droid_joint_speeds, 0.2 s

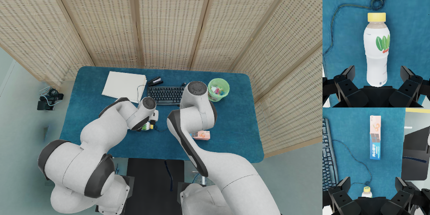R joints 23 -27 -4 -141 -2 113 63, 377 -119 320, -1 0 -100, -100 -5 1, 85. L joints -8 0 -11 -149 22 141 6, 400 151 107, -1 26 -97, -100 -4 0, 85. Camera 65 -10 1181, 39 2 -92, 10 -99 2

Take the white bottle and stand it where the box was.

[0.00, -0.05, 0.00, -0.04, 0.00, 0.02, -0.01, 0.00, 0.05, 0.43, 0.14, 0.00, 0.44, 0.39, -0.29, 0.00]
